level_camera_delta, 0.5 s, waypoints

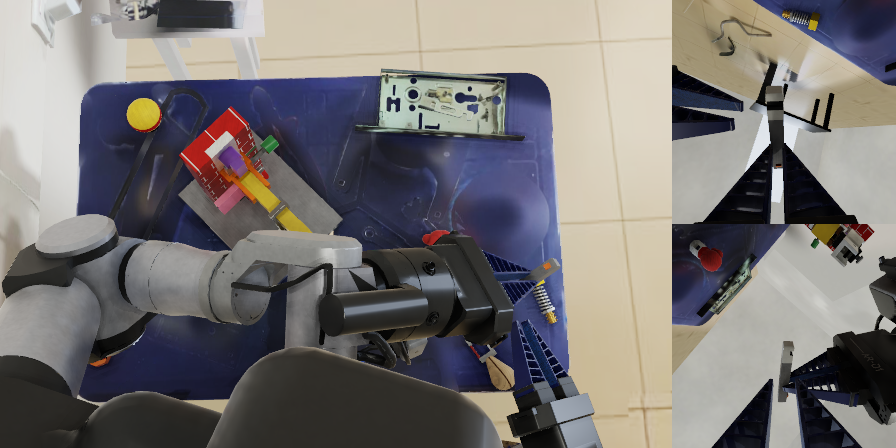R 205 927 54, -32 17 93, -66 -74 -9, 24. L 209 908 107, 76 63 12, -39 30 87, 11. Camera 1166, 0 98 18, 100 0 0

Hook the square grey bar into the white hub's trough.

R509503518507445463501 L452499473517552515489
